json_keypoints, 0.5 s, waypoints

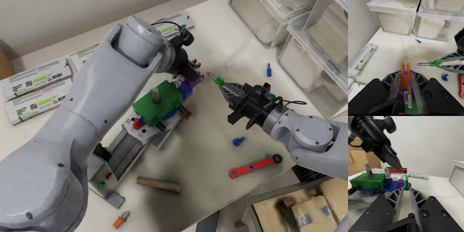R 430 -290 155, 95 24 -22, 25 -97 1, 11. L 518 -235 169, 16 -60 -78, -97 -25 0, 22. Camera 117 23 809, 41 -21 -89, -47 -89 0
{"right": {"points": [316.9, -318.1, 182.1, 426.5, -274.6, 155.0, 434.2, -305.0, 155.4]}, "left": {"points": [498.8, -162.5, 262.8, 497.5, -240.2, 169.0, 537.8, -229.8, 169.1]}}

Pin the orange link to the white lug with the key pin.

{"right": {"points": [316.8, -318.0, 182.1, 427.8, -280.0, 155.2, 432.7, -299.4, 155.5]}, "left": {"points": [498.3, -163.1, 254.5, 507.1, -238.2, 160.8, 526.5, -233.2, 160.7]}}
